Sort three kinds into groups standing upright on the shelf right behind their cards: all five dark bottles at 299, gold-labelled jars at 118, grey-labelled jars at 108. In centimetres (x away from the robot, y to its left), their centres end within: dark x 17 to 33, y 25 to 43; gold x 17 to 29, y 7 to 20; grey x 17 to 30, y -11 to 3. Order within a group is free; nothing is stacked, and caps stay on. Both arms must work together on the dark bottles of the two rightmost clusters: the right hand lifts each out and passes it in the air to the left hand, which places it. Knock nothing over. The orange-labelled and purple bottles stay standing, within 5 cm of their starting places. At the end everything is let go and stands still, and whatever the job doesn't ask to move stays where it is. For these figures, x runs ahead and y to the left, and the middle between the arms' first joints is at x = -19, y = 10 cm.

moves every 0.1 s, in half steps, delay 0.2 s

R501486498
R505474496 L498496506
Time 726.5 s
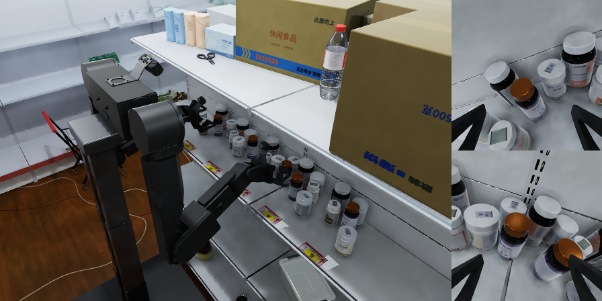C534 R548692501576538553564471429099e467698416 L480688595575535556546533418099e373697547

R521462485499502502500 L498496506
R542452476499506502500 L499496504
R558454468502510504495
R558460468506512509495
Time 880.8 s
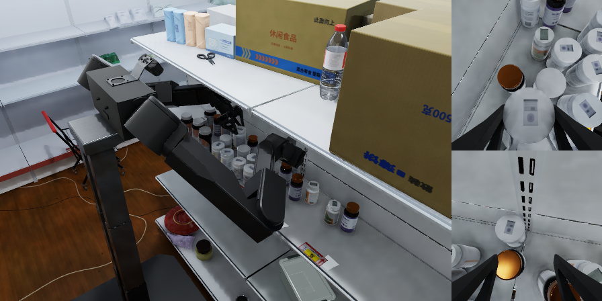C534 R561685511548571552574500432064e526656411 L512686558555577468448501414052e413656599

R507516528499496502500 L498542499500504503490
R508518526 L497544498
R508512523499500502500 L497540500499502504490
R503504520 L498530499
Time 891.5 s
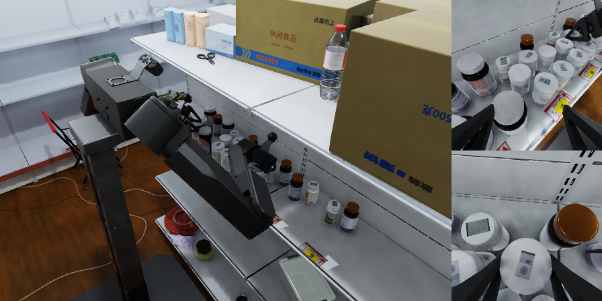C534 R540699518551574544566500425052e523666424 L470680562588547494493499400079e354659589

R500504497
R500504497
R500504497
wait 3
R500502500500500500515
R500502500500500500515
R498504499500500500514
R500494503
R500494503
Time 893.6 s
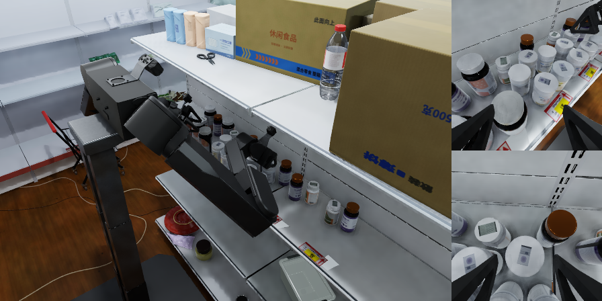C534 R538690515554571545564500423065e524664424 L470680562588547494493499400079e354659589

R451476469509494492511
R461484476506494495507e485510477
R474484481505498494500e486512482
R479488485505500496500
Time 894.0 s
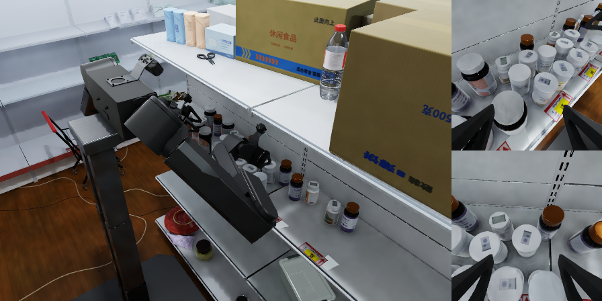C534 R531683510559563551565500424077e523664419 L470680562588547494493499400079e354659589

R487488491505498496500
R490488490
R489490487502500497500
R487490491
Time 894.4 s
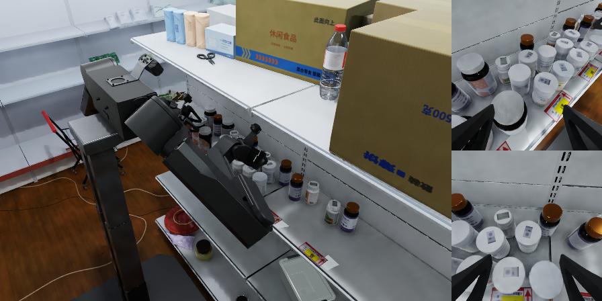C534 R528681508560560553566500425079e521665417 L470680562588547494493499400079e354659589

R483494490502498497500
R487492491e488510486
R490496493e488508489
R496498495
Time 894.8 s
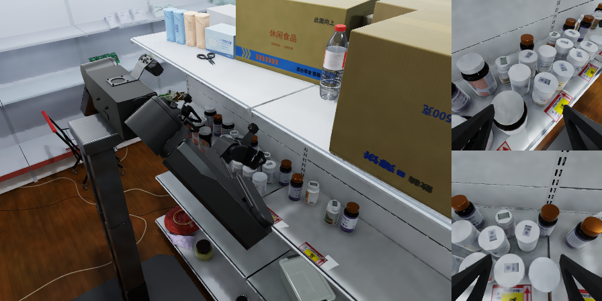C534 R526680506561558554566500425079e521666416 L470680562588547494493499400079e354659589

R500492500
R500492500
R502492501
R502492501
R500494500
R500496500
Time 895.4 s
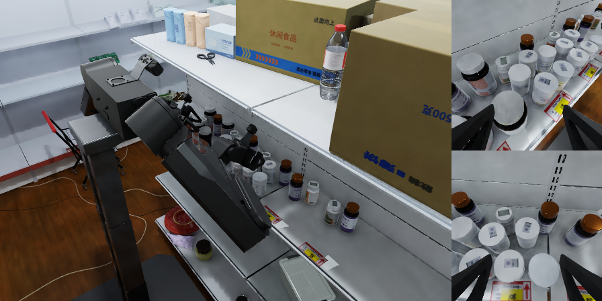C534 R525680505561558553566500425079e520667415 L470680562588547494493499400079e354659589

hold
hold
hold
hold
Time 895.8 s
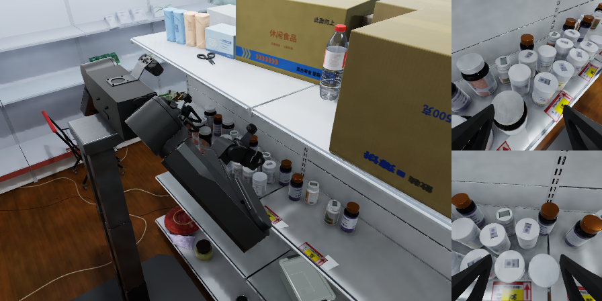C534 R525679505561558554566500425079e520667415 L470680562588547494493499400079e354659589

hold
hold
hold
hold
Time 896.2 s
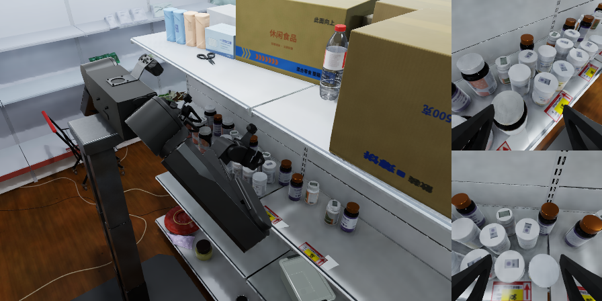C534 R525679505561558554566500425079e520667415 L470680562588547494493499400079e354659589

hold
hold
hold
hold
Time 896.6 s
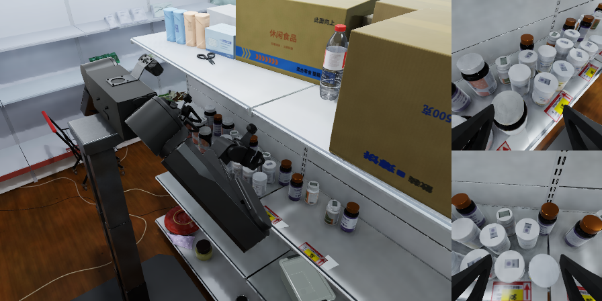C534 R525679505561558554566500425079e520667415 L470680562588547494493499400079e354659589

hold
hold
hold
hold
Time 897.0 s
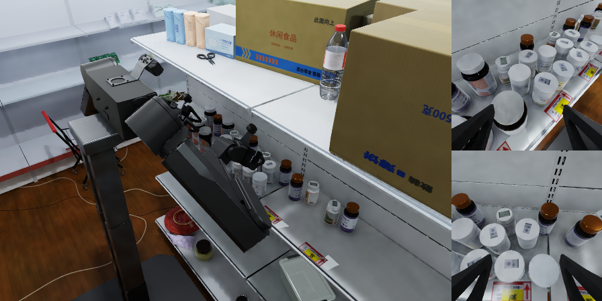C534 R525679505561558554566500425079e520667415 L470680562588547494493499400079e354659589

done
